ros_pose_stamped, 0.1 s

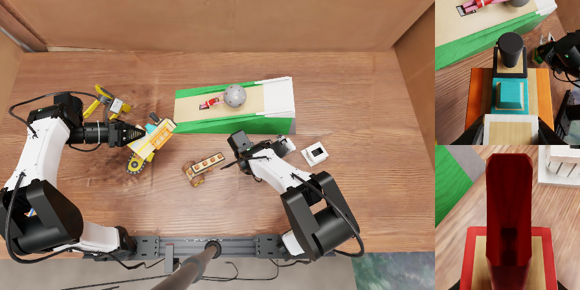R 293 -233 43, 35 -58 -73, -86 -52 0, 31. L 321 190 192, 20 -86 -47, -47 -51 72, 31. Camera 53 -33 850, 33 0 -95, -1 -100 0
right_pose: {position: {x: 0.2930, y: -0.2328, z: 0.0428}, orientation: {x: 0.810, y: -0.457, z: 0.320, w: 0.180}}
right_gripper: {position: 0.0312}
left_pose: {position: {x: 0.3215, y: 0.1904, z: 0.1921}, orientation: {x: 0.842, y: -0.164, z: 0.211, w: 0.469}}
left_gripper: {position: 0.0313}

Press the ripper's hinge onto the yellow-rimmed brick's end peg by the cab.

right_pose: {position: {x: 0.2896, y: -0.2383, z: 0.0393}, orientation: {x: 0.800, y: -0.454, z: 0.344, w: 0.190}}
right_gripper: {position: 0.0000}
left_pose: {position: {x: 0.3212, y: 0.1903, z: 0.1922}, orientation: {x: 0.842, y: -0.164, z: 0.211, w: 0.469}}
left_gripper: {position: 0.0000}
